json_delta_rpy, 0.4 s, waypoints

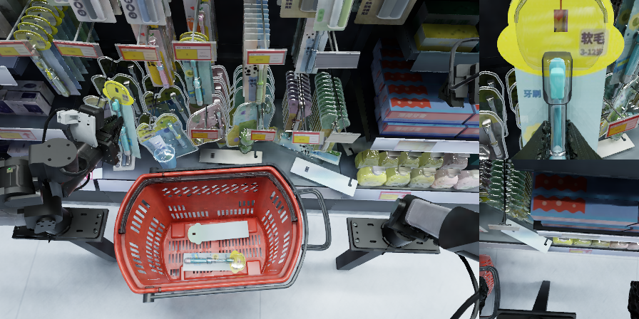R 188 -441 736, 48 0 -88, 2 -100 2, 94. L 186 248 599, 91 -34 -22, -34 -94 5, 13. Camera -206 -25 1222, 45 0 -90, 3 -100 2

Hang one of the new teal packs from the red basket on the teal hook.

{"right": {"position": {"x": -0.1, "y": 0.1, "z": 0.0}}, "left": {"position": {"x": 16.7, "y": 38.4, "z": 20.2}, "rotation": {"roll": -3.7, "pitch": -7.4, "yaw": 10.1}, "grip": 0.00}}
